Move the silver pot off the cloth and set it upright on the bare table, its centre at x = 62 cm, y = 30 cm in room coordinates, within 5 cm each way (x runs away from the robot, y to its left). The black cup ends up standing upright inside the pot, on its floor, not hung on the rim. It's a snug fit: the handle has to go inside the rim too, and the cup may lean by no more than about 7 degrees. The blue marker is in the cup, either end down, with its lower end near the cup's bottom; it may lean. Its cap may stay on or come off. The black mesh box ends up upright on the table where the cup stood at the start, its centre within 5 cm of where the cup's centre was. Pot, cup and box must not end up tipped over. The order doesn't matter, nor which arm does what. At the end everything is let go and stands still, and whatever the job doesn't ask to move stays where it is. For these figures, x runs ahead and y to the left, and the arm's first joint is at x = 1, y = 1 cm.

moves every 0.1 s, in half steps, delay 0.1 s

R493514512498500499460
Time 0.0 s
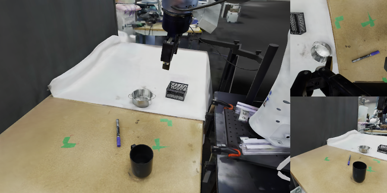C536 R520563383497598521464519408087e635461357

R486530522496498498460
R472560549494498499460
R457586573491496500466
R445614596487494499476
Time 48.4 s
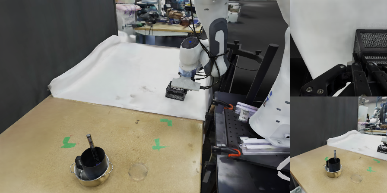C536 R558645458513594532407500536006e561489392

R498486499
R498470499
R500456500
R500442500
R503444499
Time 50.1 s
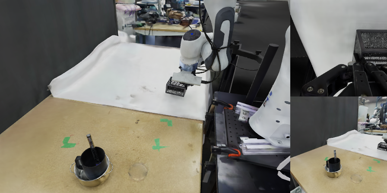C536 R557637457512594531407500536003e569481391

R500506504
R498506504
R498506504
R498506504
R498506504
R498506504
R498504504
R496502505
R494502504
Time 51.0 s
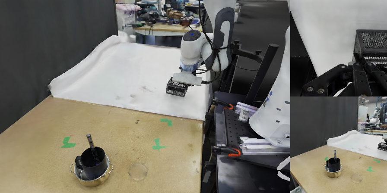C536 R558638458513594531407500536003e568481391

R495500502
R496500500
hold
R497500497
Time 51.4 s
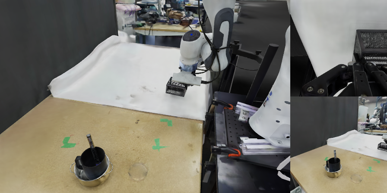C536 R558638458512594532407500536003e568482391

R497500497
R493490482
R486480468
R473466431
R464454397
R455456360
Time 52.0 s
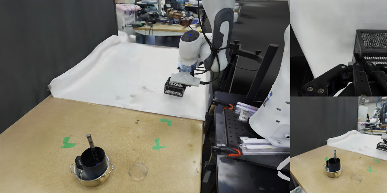C536 R554636455511594533406499535003e568481387

R451460334
R450470321
R453478320497506497496
R455482323497506497496
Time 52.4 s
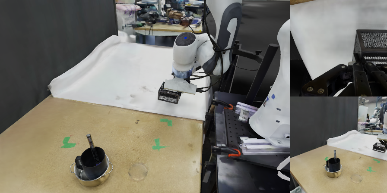C536 R543633433510594533406498534003e571475375

R455486325497506497496
R455486329497506497496
R454486331497506497496
R451486334499506497496
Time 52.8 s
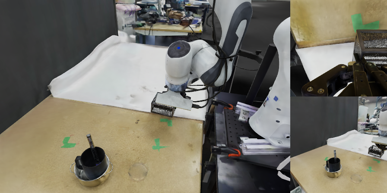C536 R534633407510594533406499534003e575472365

R447484337
R444484338
R442486339500504496496
R442488339500504496496
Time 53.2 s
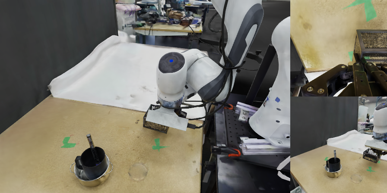C536 R526633385510594532406498534003e576472358

R441490341501504494496
R441496341501504494496
R441502341502504495496
R445524351502506495496
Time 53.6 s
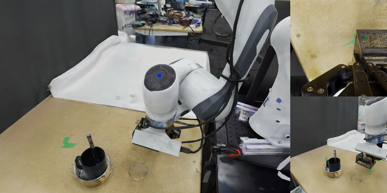C536 R514630358509595531406498534003e576474349

R449546362503506493496
R465568401501506492496
R479584438501504492496
R493576471501506492496
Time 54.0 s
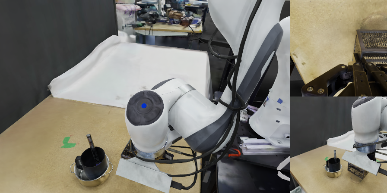C536 R507633339508595531406497534003e571480342

R501560487501506494496
R500540489498504495496
R501528487497504497496
R504514486497504497496e498512486
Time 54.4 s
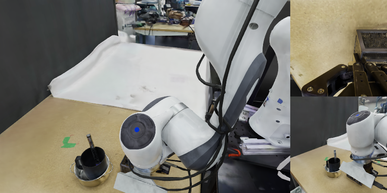C536 R506644337510594534406498534003e565488337

R506506487495504498496e502506486
R506502487496504498496
R507502488
R508500491495500496536
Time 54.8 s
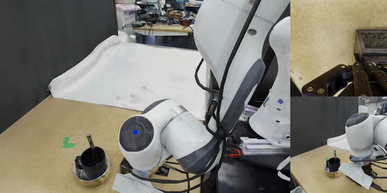C536 R505645337511594533407498536003e565489335

R508500492495500496536
R507500494497498497534
R505500498497498497525
R505500498499498497515
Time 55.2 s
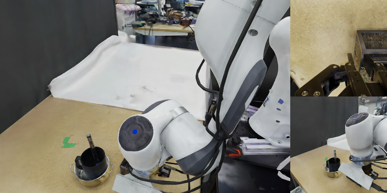C536 R506645336511594532407499536028e565489335

R504500500499500497506
hold
hold
hold
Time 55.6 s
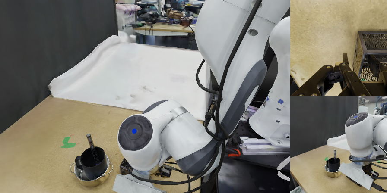C536 R506645335512594531407500536039e565489335

hold
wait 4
R502484501
R502470501
R500440500
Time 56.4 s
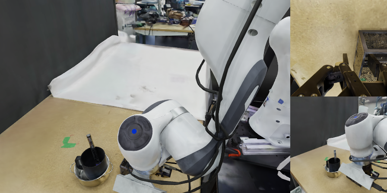C536 R506645336513594532407500536039e565489335

R498410499
R500390500
R504382502
R509398504
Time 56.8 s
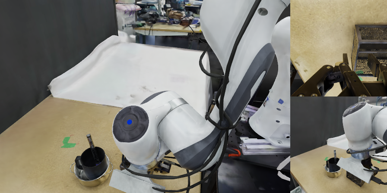C536 R505636335513594532407501537039e568485337

R513418506
R513448506
R512470507
R509484508
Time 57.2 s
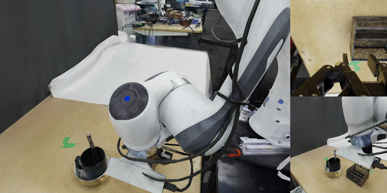C536 R505626335513594531407501537039e574478341

R508490508
R506490507
R504490506
R502488505
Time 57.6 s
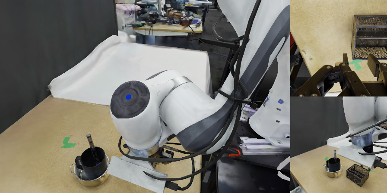C536 R506625335514594531407502537039e575478341

R501490503
R501492503
R499496502
hold
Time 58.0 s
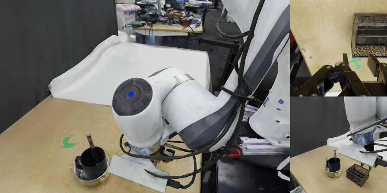C536 R506624335513594531407501536039e576477342

hold
hold
hold
hold
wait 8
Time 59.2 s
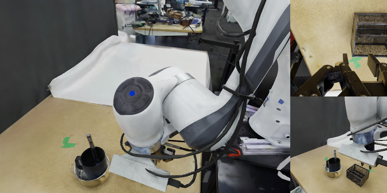C536 R506624336513594531407501536039e576476342

hold
hold
hold
hold
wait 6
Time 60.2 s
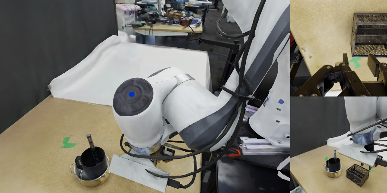C536 R506624336513594532407500536039e576477342

hold
hold
hold
hold
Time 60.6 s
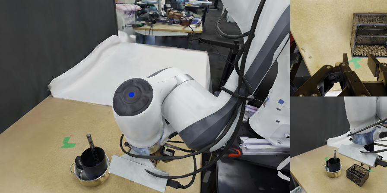C536 R506624336513594532407500536039e576477342

done
